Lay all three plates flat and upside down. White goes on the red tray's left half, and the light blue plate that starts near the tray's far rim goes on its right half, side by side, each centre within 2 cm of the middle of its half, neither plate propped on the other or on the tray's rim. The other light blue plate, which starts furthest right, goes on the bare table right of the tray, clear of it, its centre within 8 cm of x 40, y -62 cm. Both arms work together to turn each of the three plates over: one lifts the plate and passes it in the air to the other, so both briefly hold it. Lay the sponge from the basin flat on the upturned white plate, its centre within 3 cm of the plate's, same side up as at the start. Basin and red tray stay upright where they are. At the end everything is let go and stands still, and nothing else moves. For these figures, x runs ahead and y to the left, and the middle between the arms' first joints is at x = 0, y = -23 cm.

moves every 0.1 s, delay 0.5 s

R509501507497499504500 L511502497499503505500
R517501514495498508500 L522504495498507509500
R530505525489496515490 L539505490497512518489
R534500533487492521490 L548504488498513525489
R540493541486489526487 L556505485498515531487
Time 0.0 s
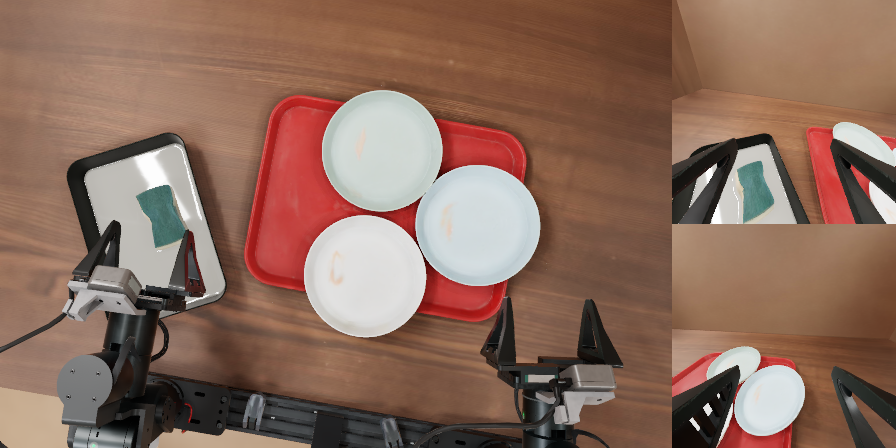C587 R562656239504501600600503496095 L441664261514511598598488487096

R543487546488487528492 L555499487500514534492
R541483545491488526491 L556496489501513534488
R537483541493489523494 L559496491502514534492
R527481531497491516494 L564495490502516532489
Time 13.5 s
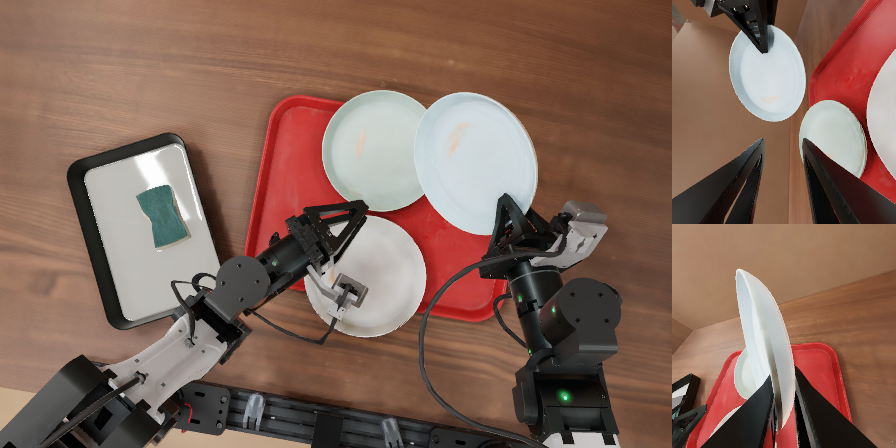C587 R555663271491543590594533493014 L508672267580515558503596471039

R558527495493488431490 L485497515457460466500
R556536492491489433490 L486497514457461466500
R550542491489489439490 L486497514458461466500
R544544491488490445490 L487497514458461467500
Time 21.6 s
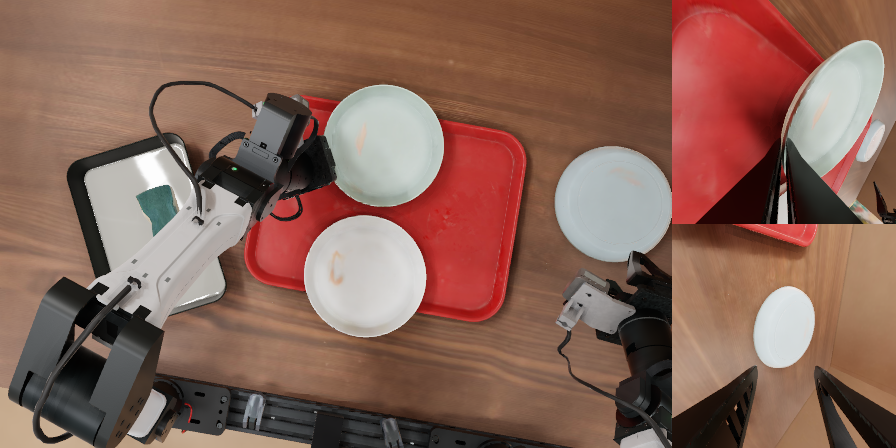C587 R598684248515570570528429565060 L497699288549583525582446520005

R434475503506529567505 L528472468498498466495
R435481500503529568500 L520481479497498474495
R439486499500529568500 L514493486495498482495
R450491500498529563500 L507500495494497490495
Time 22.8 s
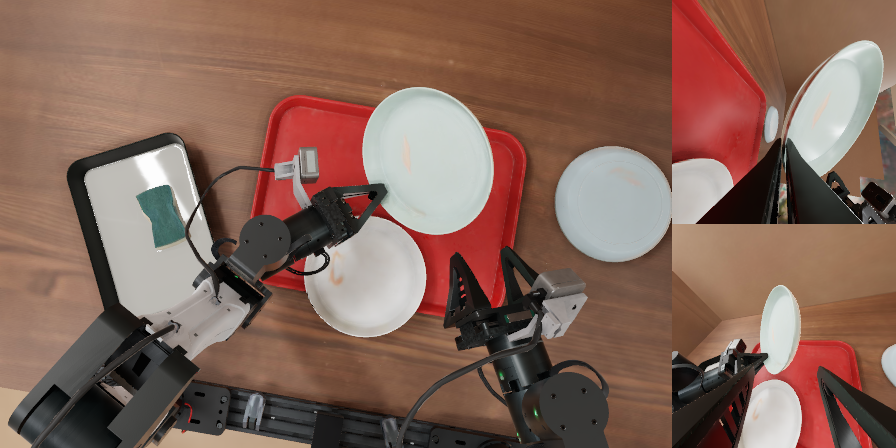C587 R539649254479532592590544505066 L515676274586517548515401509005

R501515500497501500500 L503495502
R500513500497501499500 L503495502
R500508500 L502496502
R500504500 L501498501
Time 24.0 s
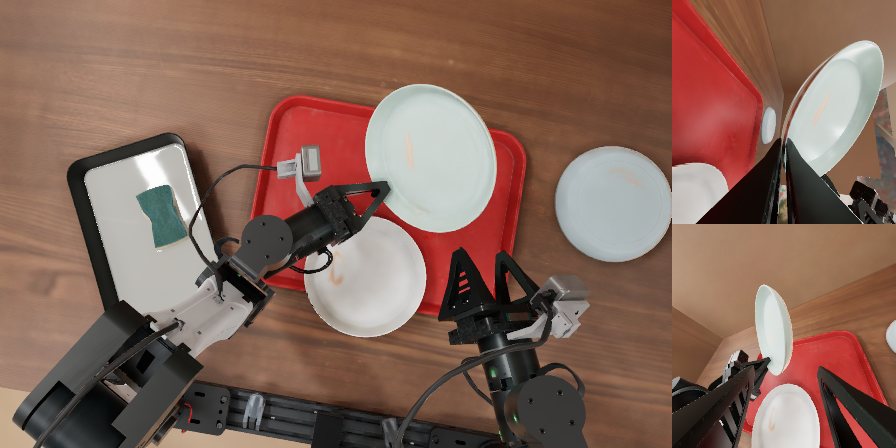C587 R541651254486533593585553494066 L516675275586515548513401507005

R497520528496498503500
R498518528497499503487
R497512527499498503489
R497507524499499502485
R498502523500499502490
R499492517502499502495
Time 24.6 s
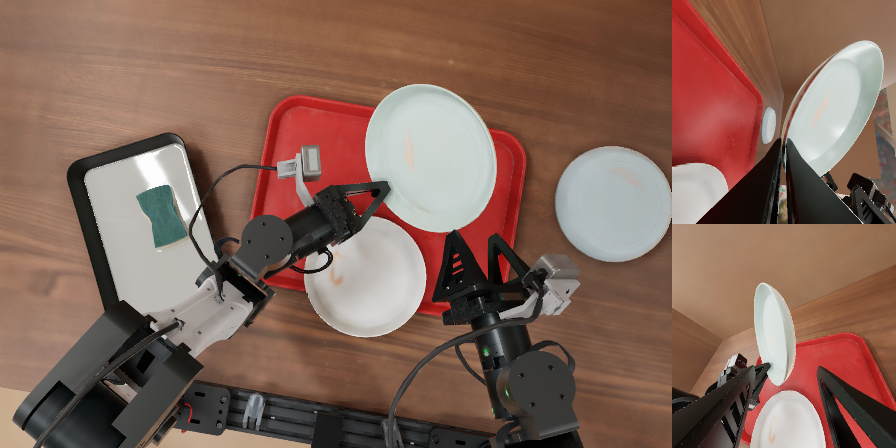C587 R539656261485535593585553494063 L516675275586515548513401507005

R500485512503500502500
R501483509504500502500
R501484508504500502500
R501485508503500502500
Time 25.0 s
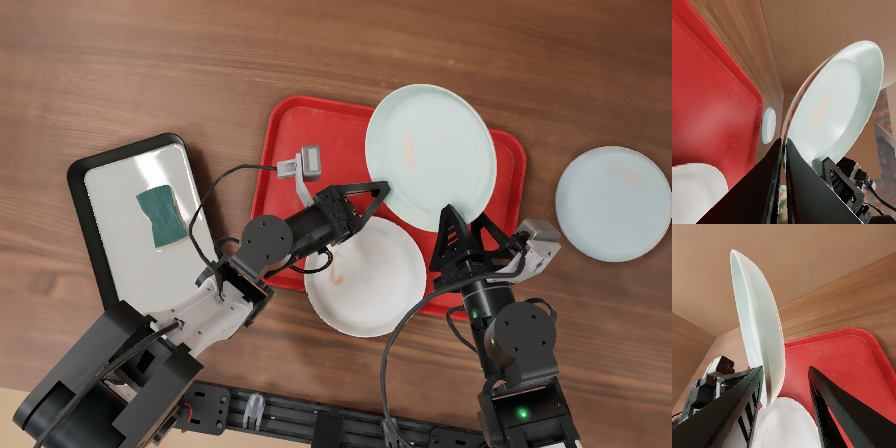C587 R538664267484538591584553493045 L516675275586515548513401507005

R501486507503500502500
R501488506502500502460
R501495503501500501460
R501498502500500500482
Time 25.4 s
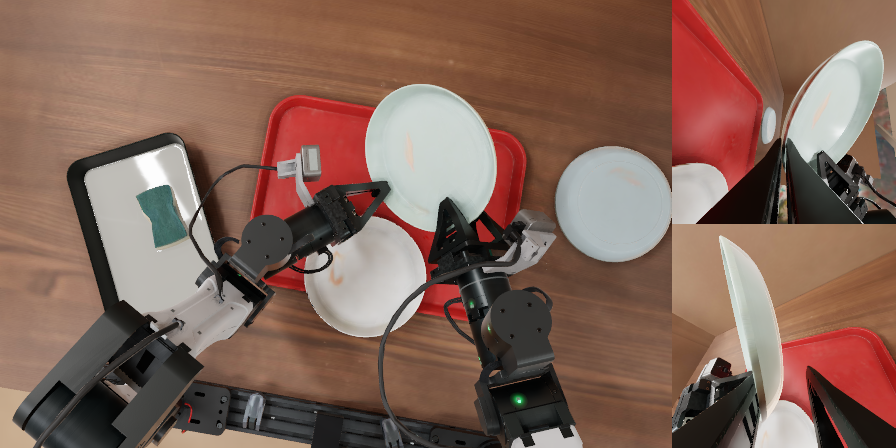C587 R538664269484538591584553493043 L516675275586515548513401507005

R502500501500500499487
R502500501500500499487
R502500500500500499487
hold
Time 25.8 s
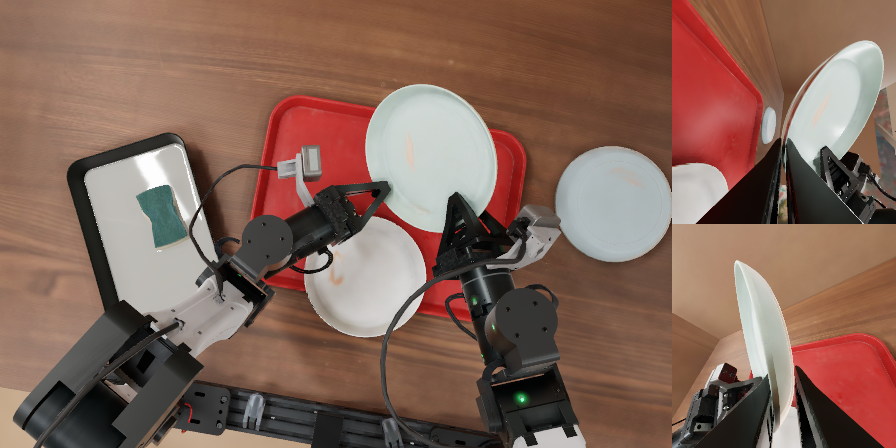C587 R537661271482535592583556495014 L516675275586515548513401507005

hold
hold
hold
L500500499499500500535
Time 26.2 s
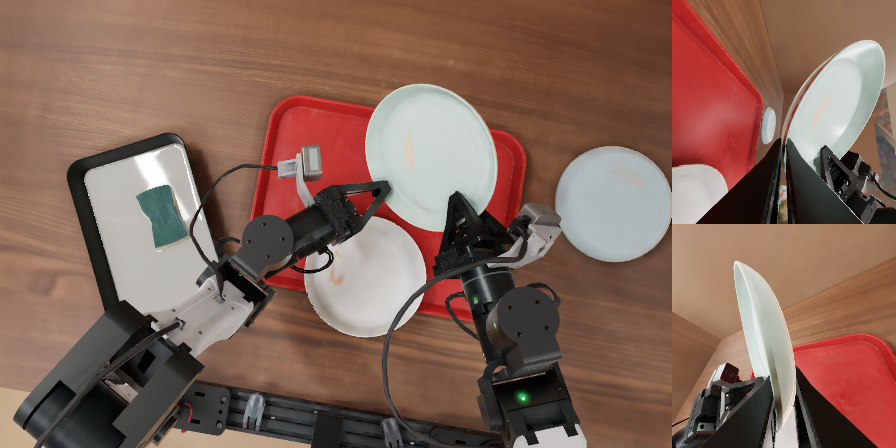C587 R537661271482535592583556495014 L516675275586515549513401507005

L500500499499500500535
L499500500499500500522
R498498500
R498498500
R498498500
R498498500 L491498494
R498498500 L481496488
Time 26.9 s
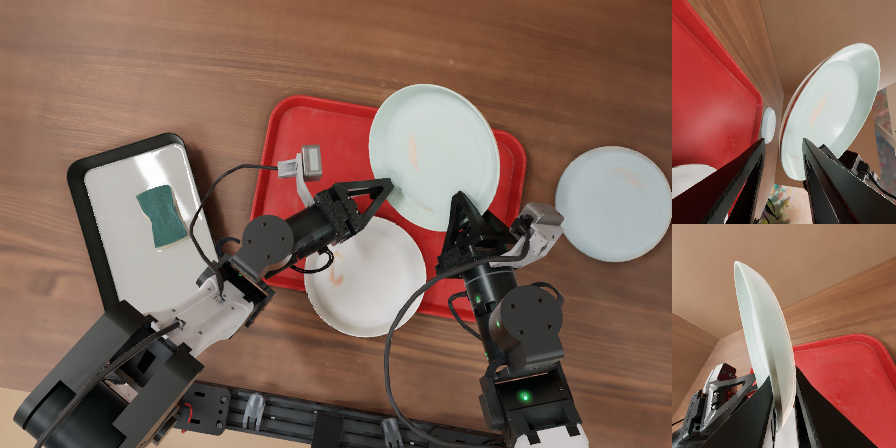C587 R538661271482536592584555494014 L516675275586515548513401507039

R498499499502499493490 L464494476499501502500
R500499498502497485490 L454493468498501503500
R502500497504494470490 L457495457492502512500
R501500496505491459490 L465500450487503520500
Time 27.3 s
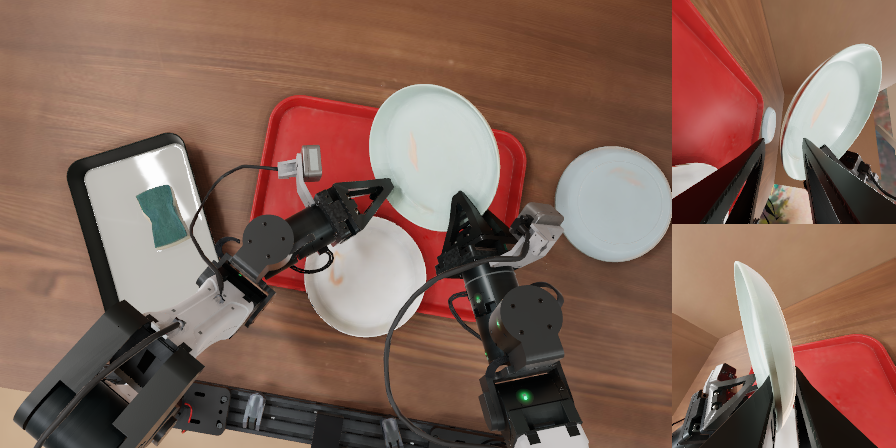C587 R538661271483536592584554494014 L516675275586515548513401508039

R502497496508489447490 L474494451488504522500
R504496495509488439490 L480491458490503522500
R506498494509487434490 L485493464489502524500
R507500493509487432490 L487491468490501525500
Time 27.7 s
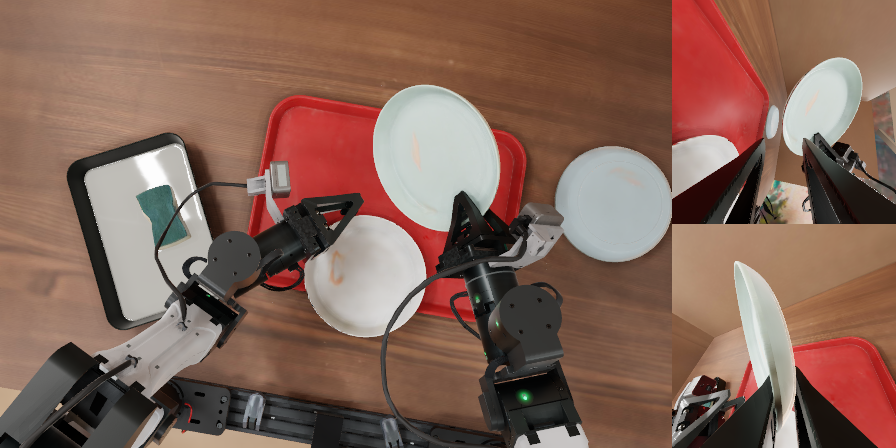C587 R539662271485537592588548495014 L504676268584523549518403516039

R509505491508487431490 L486493470489500525500
R510514488505488429490 L485496471488499526500
R510521487504489428490 L491509479489498522500
R509525488503489428490 L498523486491497518500
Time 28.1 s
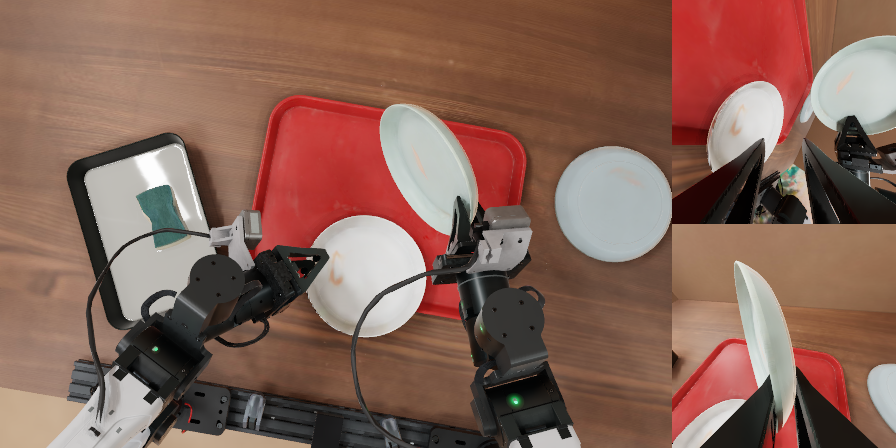C587 R539662270493538592600500508014 L493679248573559533546421540039

R508533488500491433490 L502530494494497512500
R507538487497492438490 L503528499497497507500
R505534488496494450490 L502519502500497503500
R503530489496495460490 L497516498499498504500
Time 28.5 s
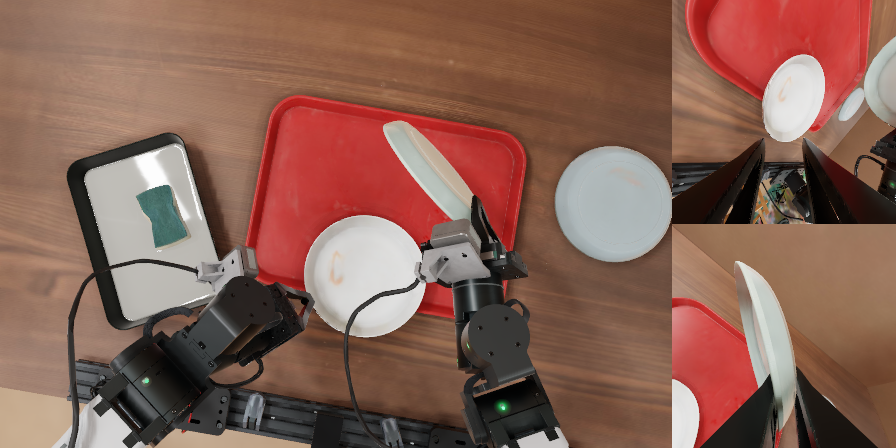C587 R540659269503525597572432515014 L487679233549586516571450550039

R502524491496496474490 L495511498499499503500
R501520492495497484490 L496509498
R500516492495498491490 L496509498
R500514493496499495490 L496509498
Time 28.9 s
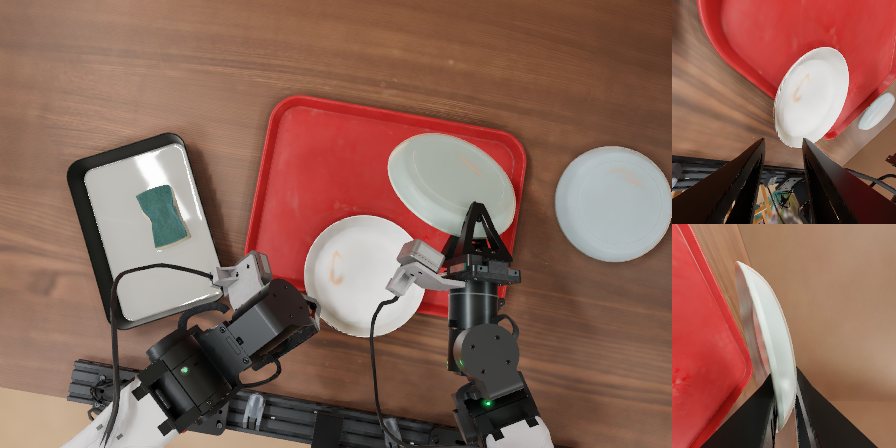C587 R541664268508517598526405514014 L489685232542590513574458553039

R500513493496499497490 L497508499
R500514493496499498490 L498505499
R499511494497499498490 L499502499
R499508496
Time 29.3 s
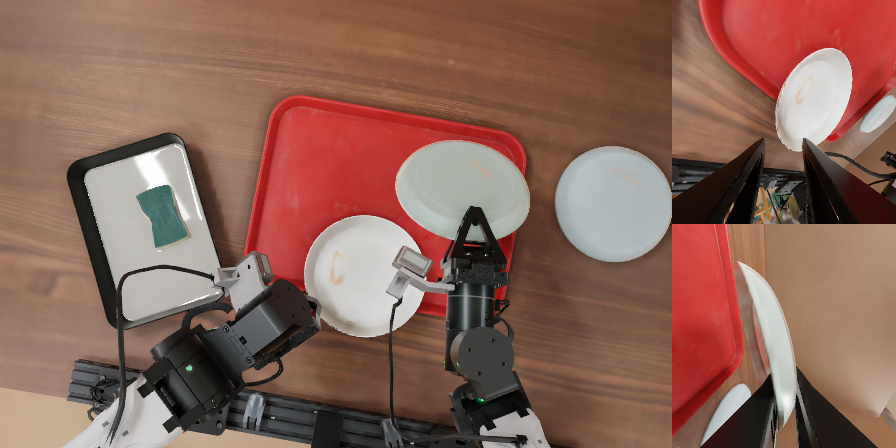C587 R542667267509515598501401515014 L488687232541590513573459554039

R499504498
R500502499
hold
hold
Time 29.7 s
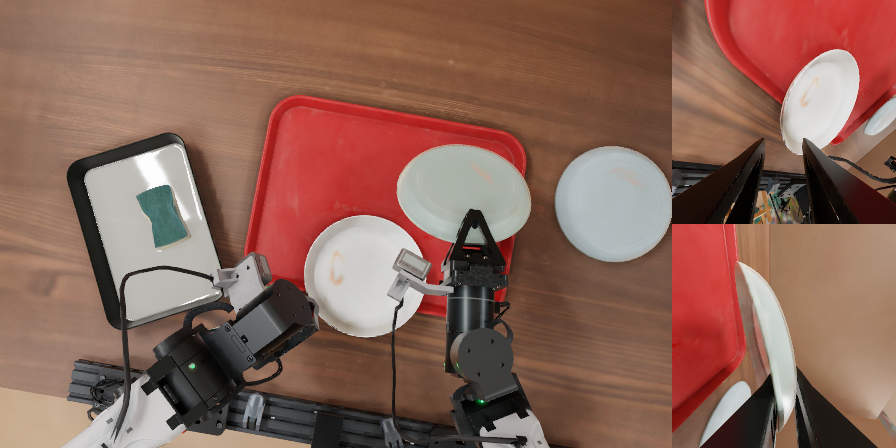C587 R542669266509518598498402518014 L487689232540591512574460554039

hold
hold
hold
L503506501500500501496
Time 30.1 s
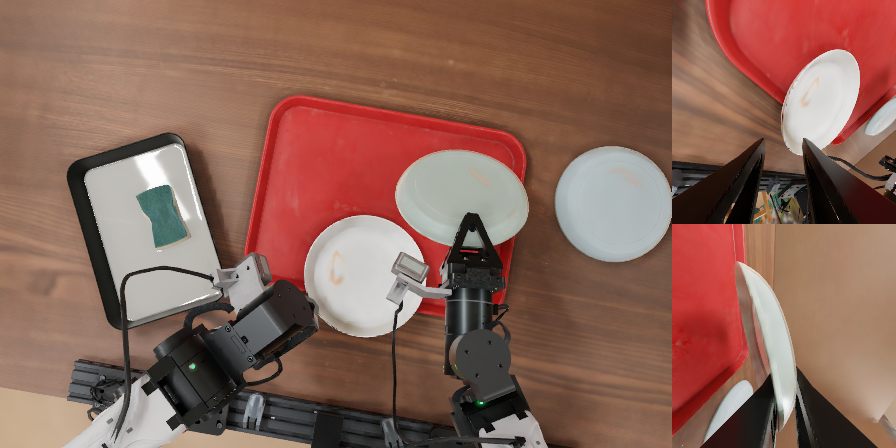C587 R542671265508519598497402519014 L487689232540591512574460554039

L505512502
L506518502
L505520502
L505519502499500501495
L505518502499500501495
L504516501499500501493
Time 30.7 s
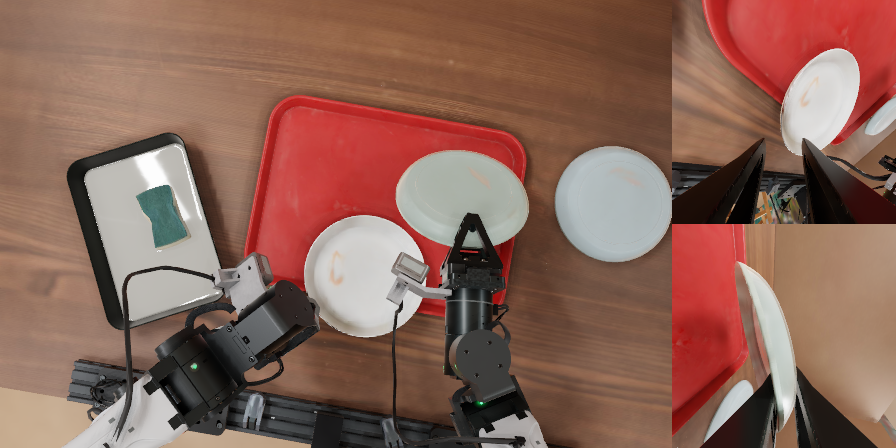C587 R542671265508518598497402519014 L488689232540591513574460554036

L504515500499500501495
L502510500500499501489
L500505500500499501491
hold
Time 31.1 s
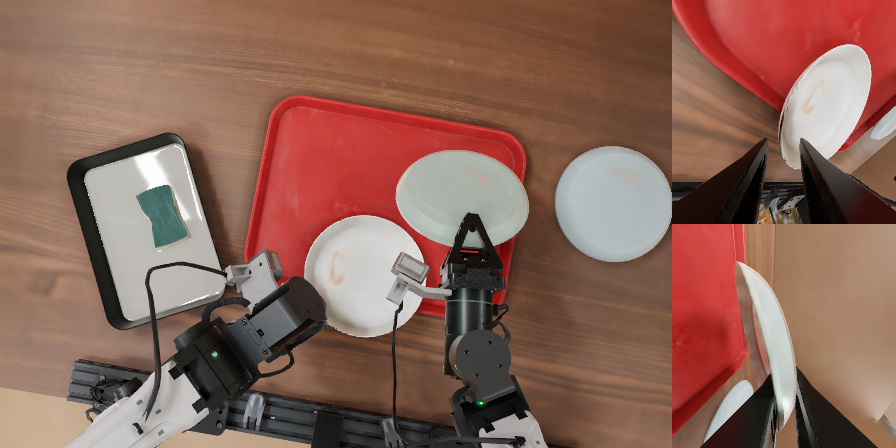C587 R542670265508518598497402519014 L491695233540591513574460554032

hold
hold
hold
L501501500500500500482
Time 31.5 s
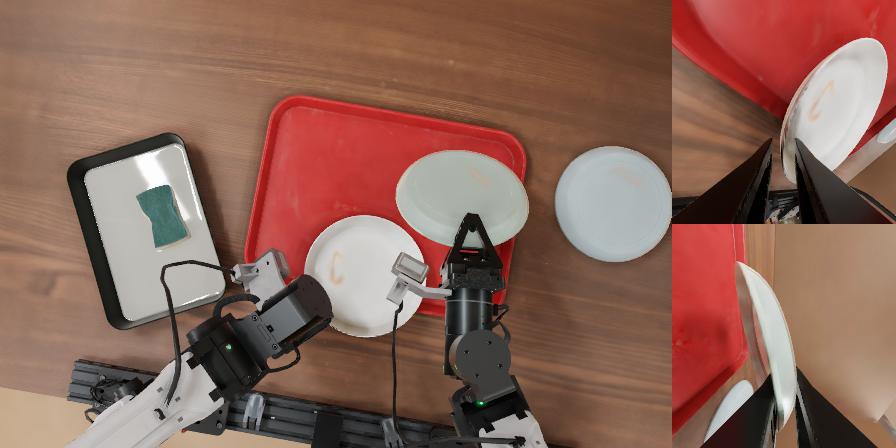C587 R542670265508518598497402519014 L492700233539591512575461554018

L501501500500500500482
hold
hold
hold
hold
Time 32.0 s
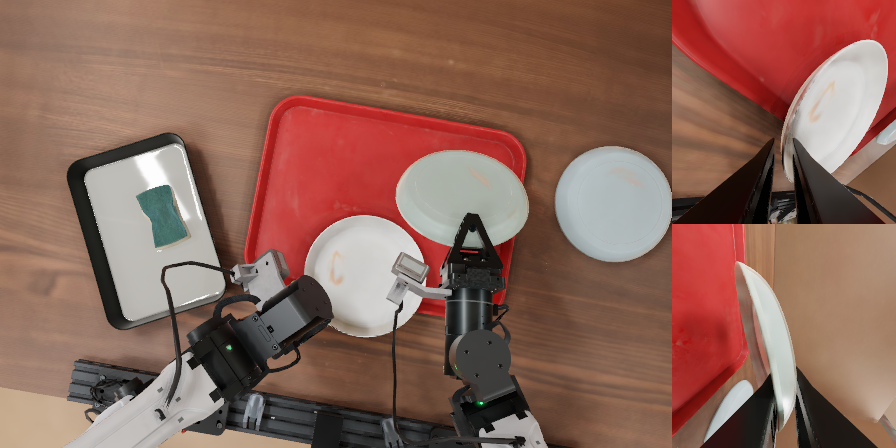C587 R542670265508518598497402519014 L492700233539591513574461554004

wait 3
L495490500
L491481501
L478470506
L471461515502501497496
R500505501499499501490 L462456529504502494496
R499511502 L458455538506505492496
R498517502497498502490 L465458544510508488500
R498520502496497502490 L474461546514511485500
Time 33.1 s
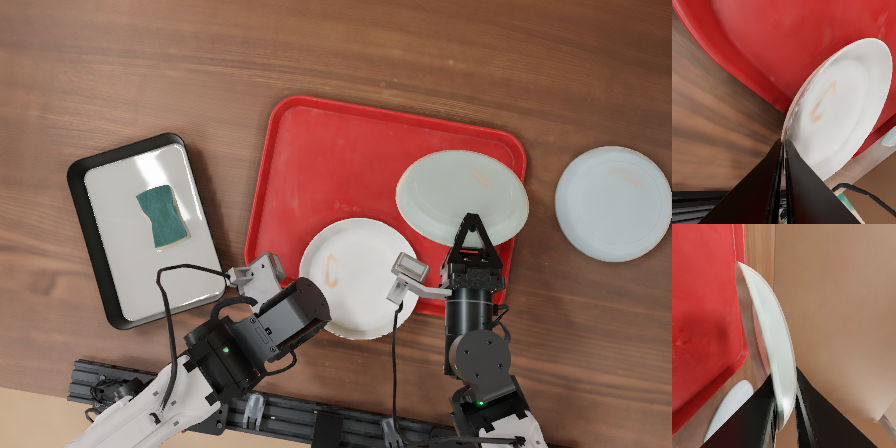C587 R542670265508518598497402519014 L488699231535593510575465556004

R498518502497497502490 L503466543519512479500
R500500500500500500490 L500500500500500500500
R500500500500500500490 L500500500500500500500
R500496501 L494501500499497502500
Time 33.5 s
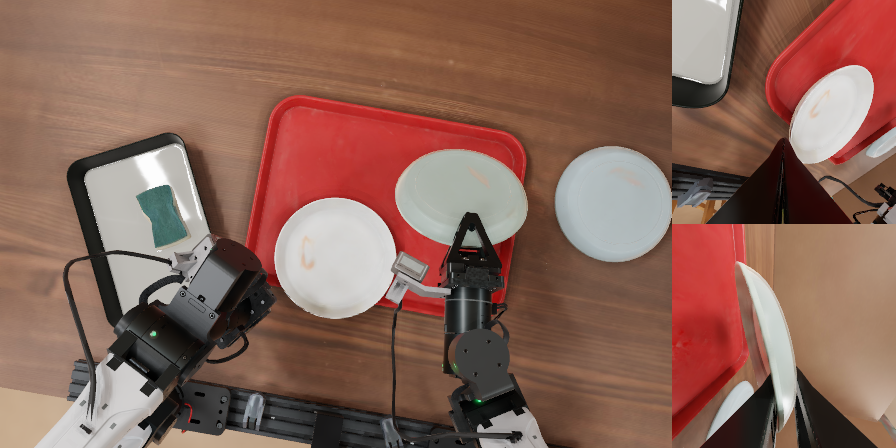C587 R542672266508518598498402519014 L471690240533593512570467563000

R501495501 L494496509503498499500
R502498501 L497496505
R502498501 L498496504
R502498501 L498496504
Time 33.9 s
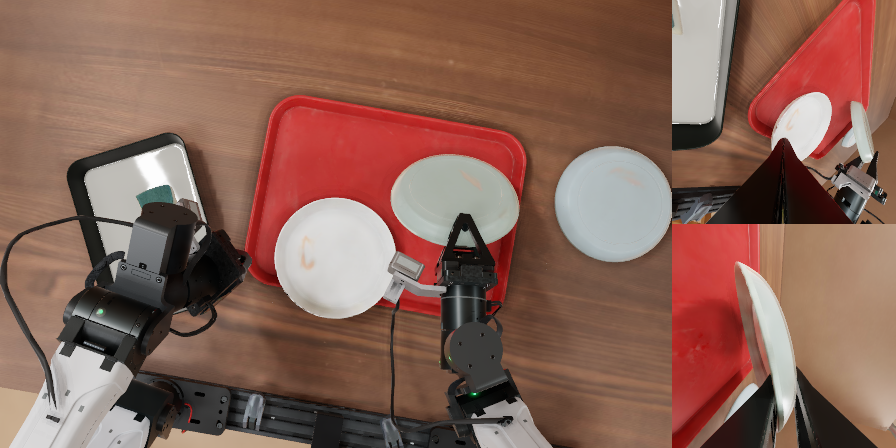C587 R541677265507522597497402522014 L468685249543588519568454557000

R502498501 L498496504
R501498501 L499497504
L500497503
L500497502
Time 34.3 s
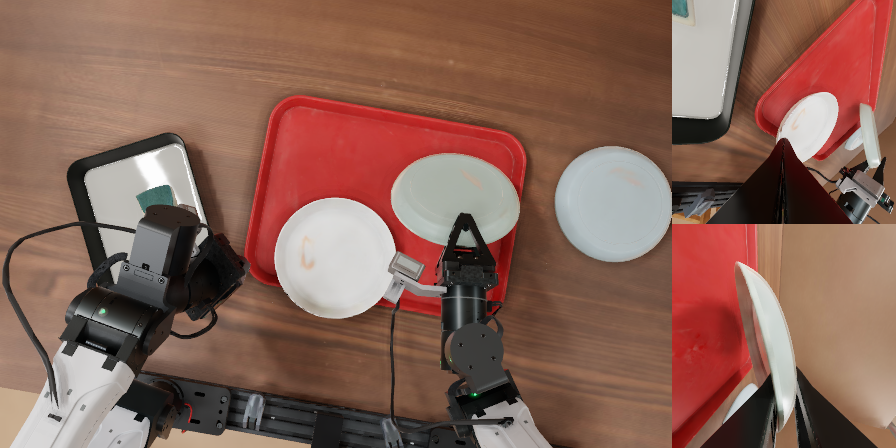C587 R541676266507521598498402521014 L467685249542589518567456559000

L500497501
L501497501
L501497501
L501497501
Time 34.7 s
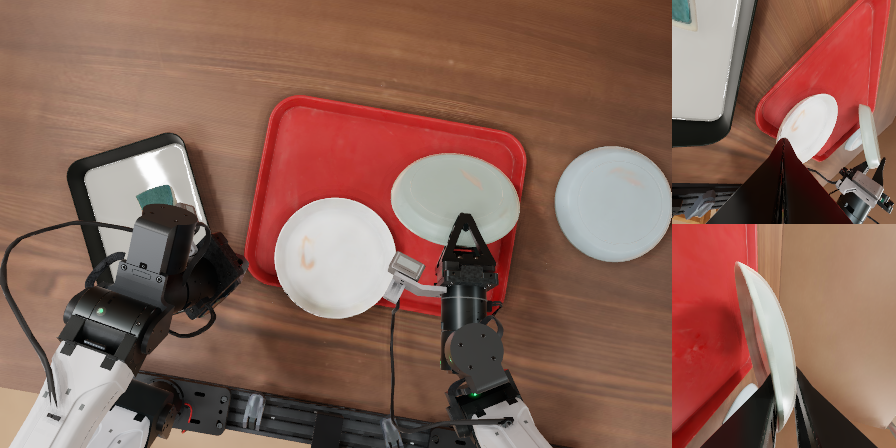C587 R541676266507521598498402521014 L467685250542589519567455559000

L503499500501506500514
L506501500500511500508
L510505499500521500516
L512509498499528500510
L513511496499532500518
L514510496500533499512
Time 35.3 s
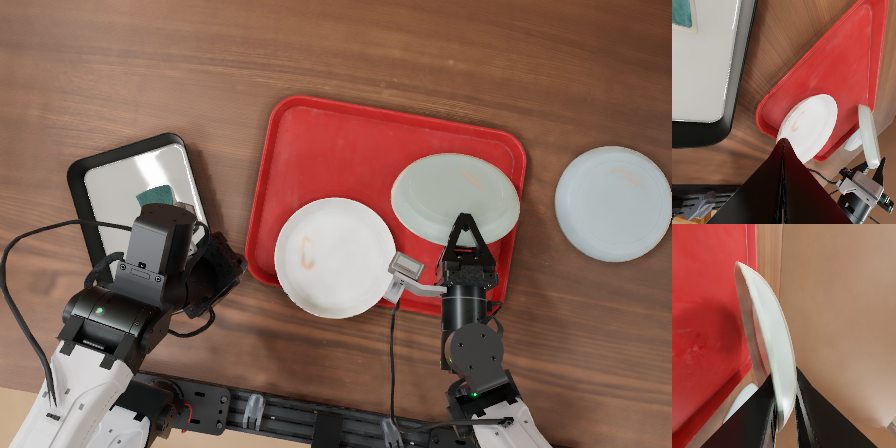C587 R541676266507521598498402521014 L466685250542589519568455558002

L512507496500528498511
L511505496501523498505
L508502496500515498500
L505501497500509499500
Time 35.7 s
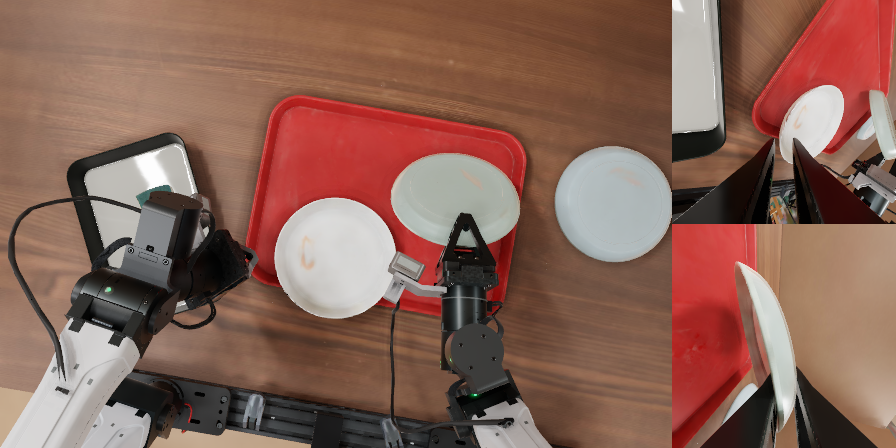C587 R541676266507520598498402521014 L469687250544589510578456545022

L504500497499505499500
L503501497498503499500
L503501497498502499500
L503501496497502499500
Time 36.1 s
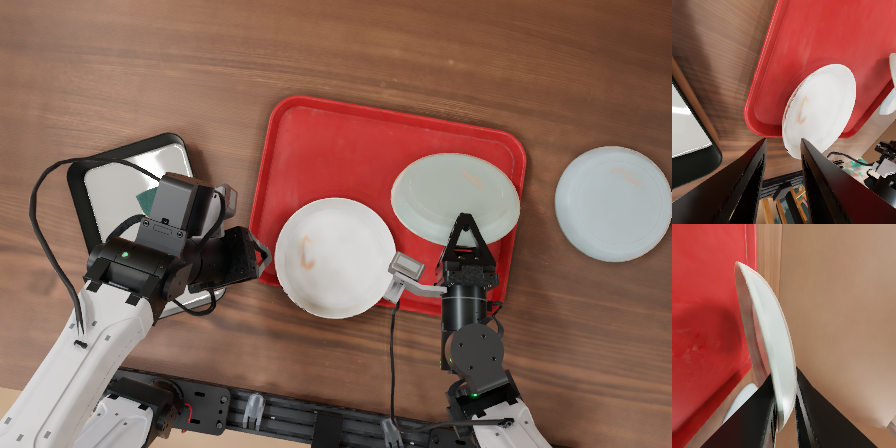C587 R541676266507520598498402521014 L471690250546589499587456523035

L502501497
L502500498
hold
hold
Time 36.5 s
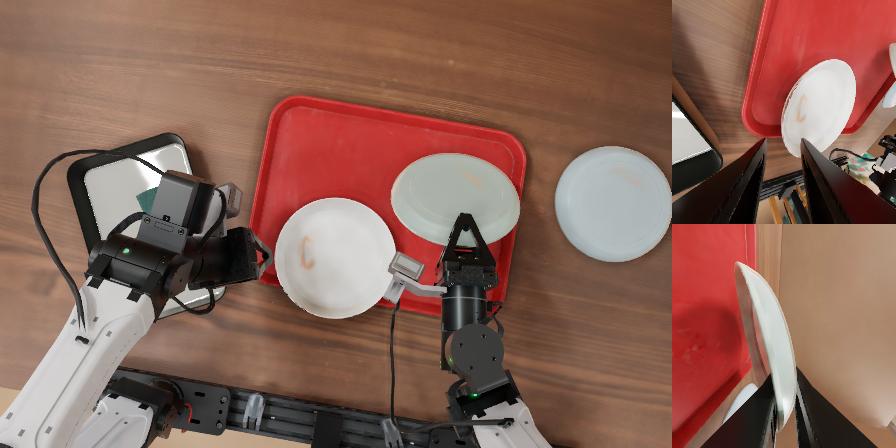C587 R541676266507520598498402521014 L472690250546589498587455518035

hold
hold
L504506499
L507512498
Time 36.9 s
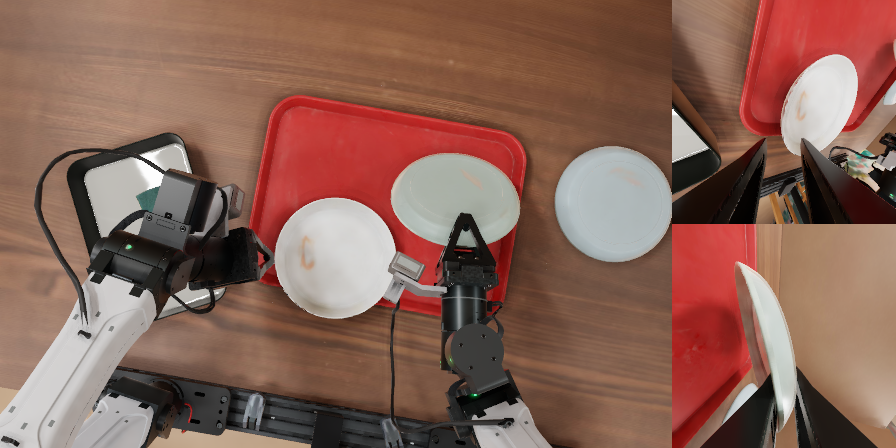C587 R541676266507520598498402521014 L472690250547588496587455518035

L509518497
L507523493498498501500
L505526489496497502495
L504526490496497502495
L503524491496497503493
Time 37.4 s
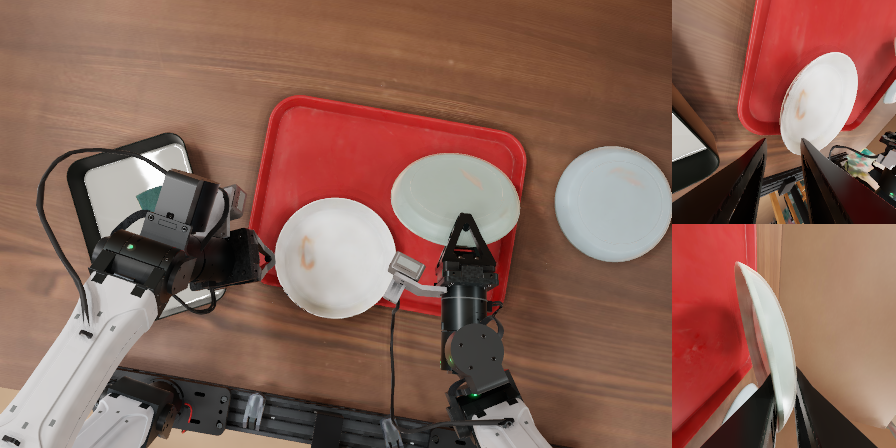C587 R541676266507520598498402521014 L474690250547588496587454516035

L501522492496497503495
L498517492496497503489
L496513494497496503491
L495510494498497503500
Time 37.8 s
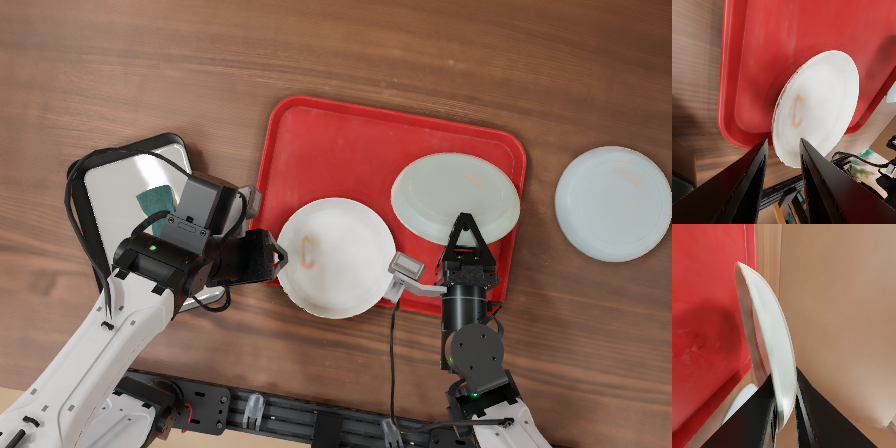C587 R541676266507520598498402520014 L477695250548587497587453514032

L495509494498497503500
L494509494498497503500
L494509495498497503500
L495507496499498502482
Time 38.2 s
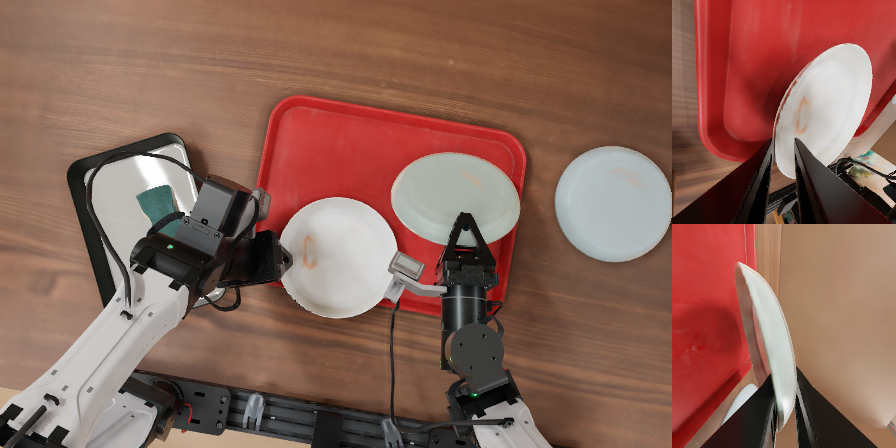C587 R541676266507520598498402520014 L479699249548587495587453515020

L497504498500499501482
L498502499
hold
hold
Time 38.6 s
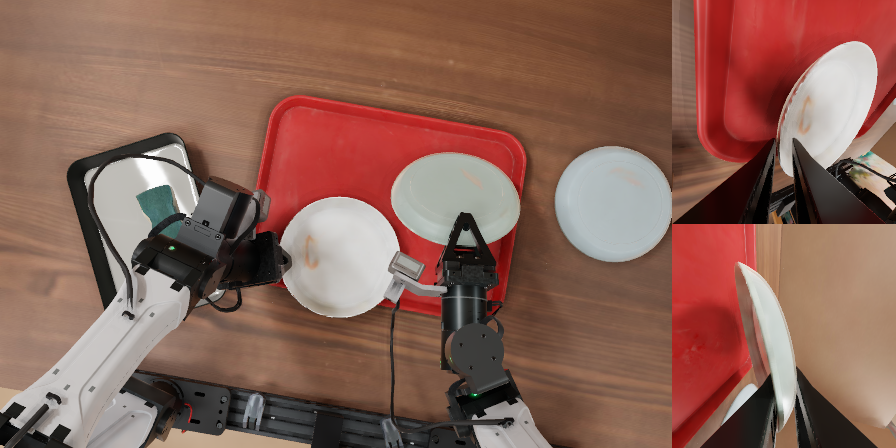C587 R541676266507520598498402520014 L479700249548588495587454517018

hold
hold
hold
hold
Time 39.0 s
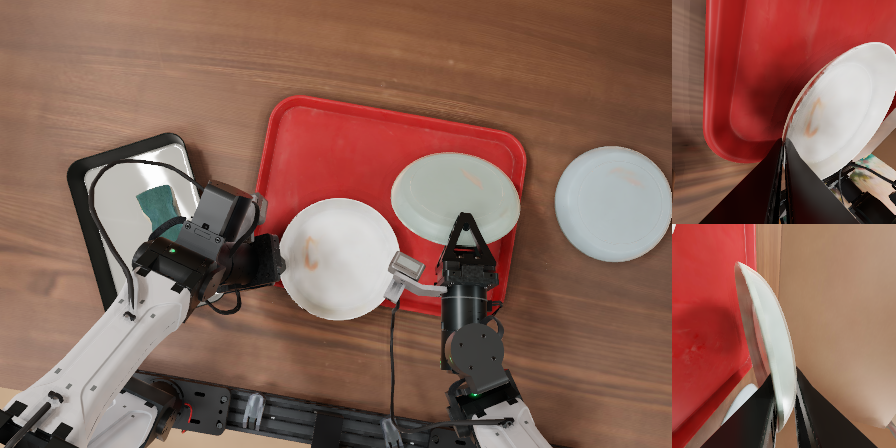C587 R541676266507520598498402520014 L478701248547588495587455519004

hold
L499500500500500500514
L499500500500500500513
L500499500500500500509
L501498502
L501498502
L501498502
L501498502
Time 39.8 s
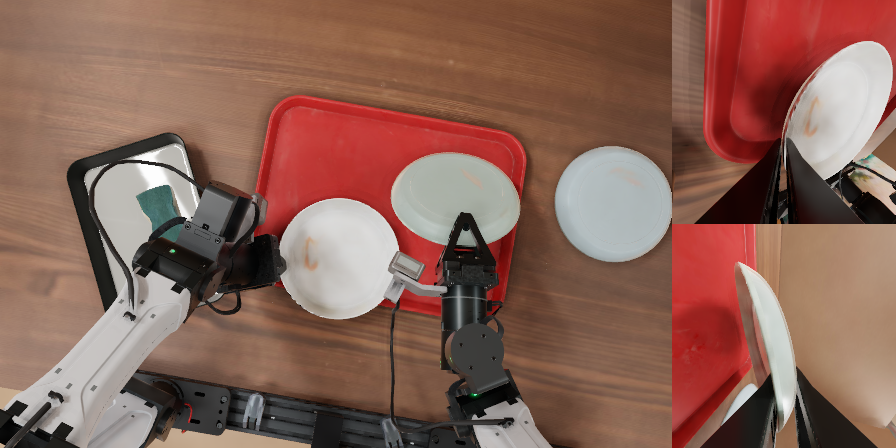C587 R541676266507520598498402520014 L478701248546588495587455519011

L501498502
L501498502
L501498502
L501498502
L501498502
L501498502
L501498502
L501498501
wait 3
L502499501
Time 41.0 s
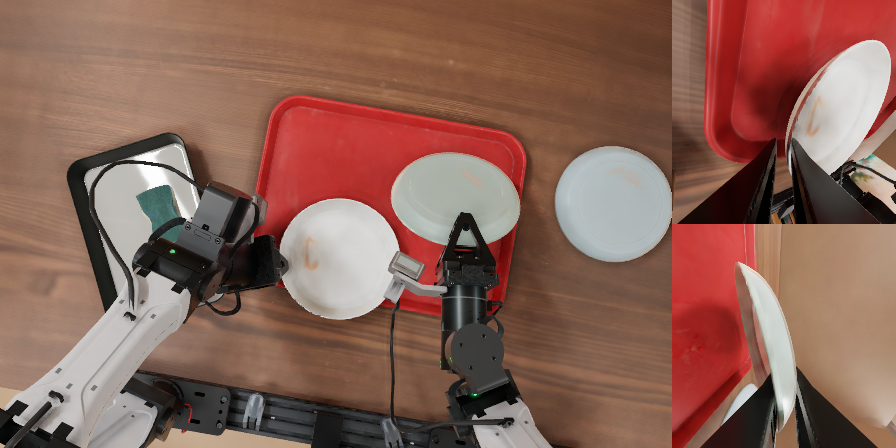C587 R541676266507520598498402520014 L478701248546588495588455518015

L503499501
L503499500
L502500499
L502500498499500500495
L502500499499500500495
L502500499499500500495
L502501498
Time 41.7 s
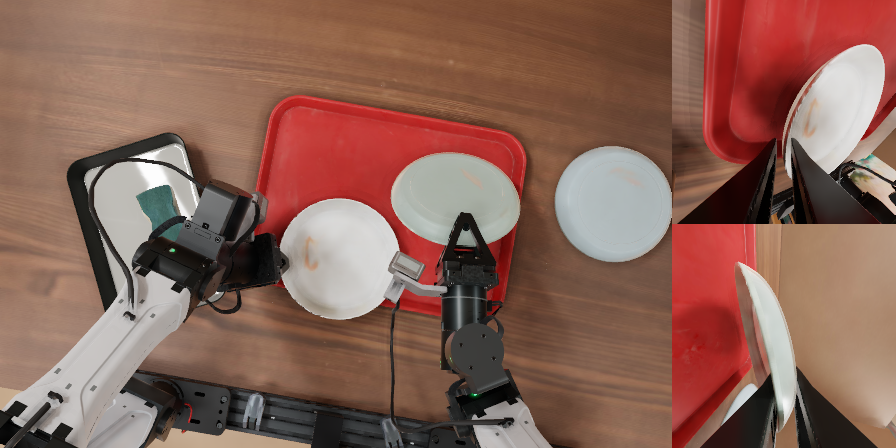C587 R541676266507520598498402520014 L478701248547588496587455518015

L501501498
L501502498
L500502498
L500502498
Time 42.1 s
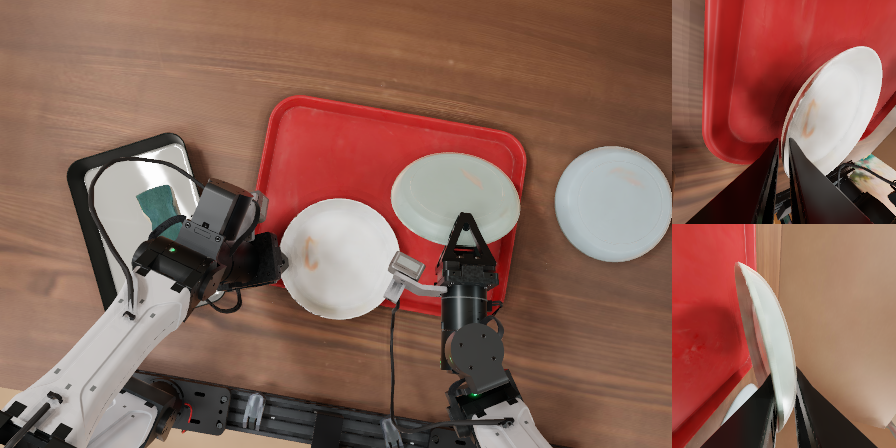C587 R541676266507520598498402520014 L479700249547588496587455518010

L500502498
L500501498
L500501499
L500501499
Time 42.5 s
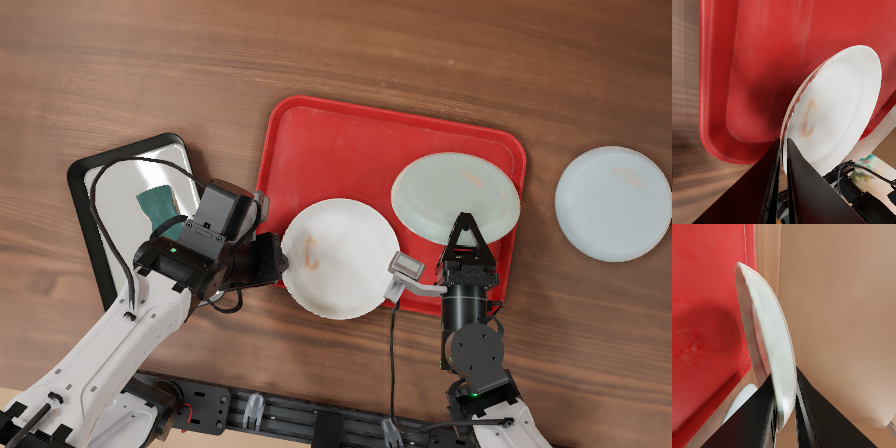C587 R541676266507520598498402520014 L479700249547588496587455517007

hold
hold
hold
L500500500500500500495
